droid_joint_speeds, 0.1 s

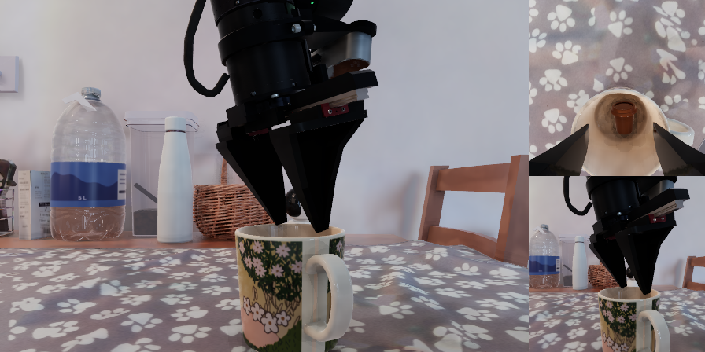R joints -53 110 83 -49 2 8, 331 243 94, 22 11 -97, 48 -88 1, 50. Camera 304 -26 117, 1 100 2, 100 -1 0

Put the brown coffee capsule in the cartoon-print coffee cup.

[0.01, -0.10, 0.08, -0.20, 0.00, 0.01, 0.42]
